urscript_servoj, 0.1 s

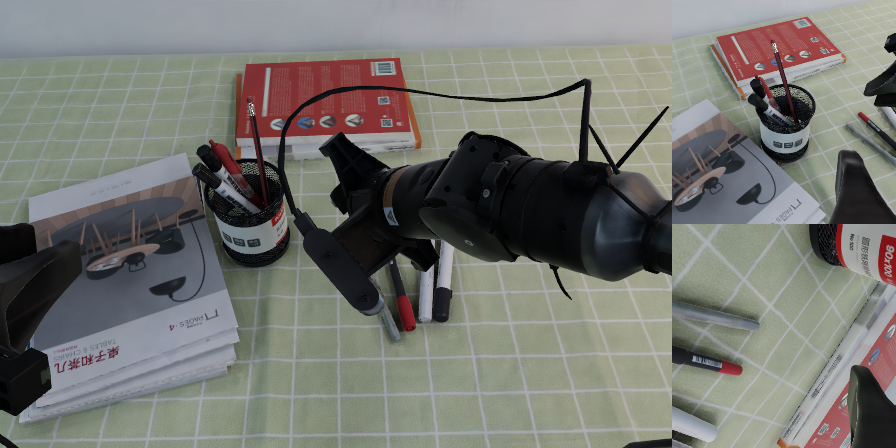R joints 44 105 -76 -21 21 -80, 383 37 129, 59 37 -72, 44 60 67, 18. L joints -24 34 -46 0 42 -2, 200 209 307, 83 -35 -42, -39 -92 0, 26. Camera 21 32 558, 62 3 -78, 2 -100 -3
servoj([0.7736, 1.8243, -1.3237, -0.3661, 0.3604, -1.4038]) # right
rq_move(209) # right
servoj([-0.4139, 0.5896, -0.8100, -0.0087, 0.7415, -0.0326]) # left
rq_move(188) # left

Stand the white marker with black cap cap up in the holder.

servoj([0.7824, 1.8190, -1.3051, -0.4270, 0.5073, -1.5390]) # right
rq_move(186) # left
